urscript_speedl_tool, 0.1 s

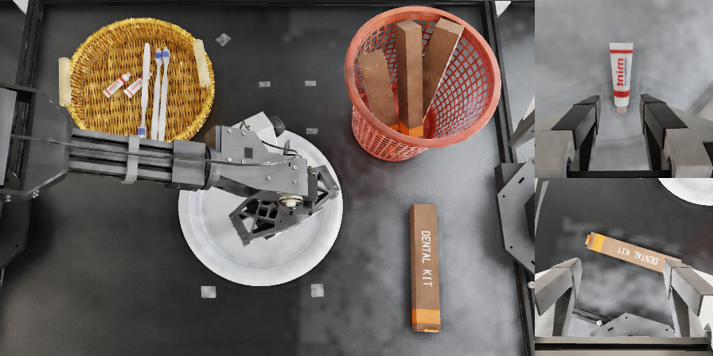R 260 461 147, -48 83 -30, -25 20 95, 57. L 26 767 164, -2 100 0, 88 1 48, 27. Camera 803, 1 96 28, 100 -1 0

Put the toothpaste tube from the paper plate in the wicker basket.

speedl(in_tool([-0.116, 0.027, 0.188, 0.08, -0.32, -1.10]), a=5) # right
rq_move(27) # right
speedl(in_tool([0.005, 0.000, 0.041, 0.00, 0.00, 0.00]), a=5) # left
rq_move(143) # left
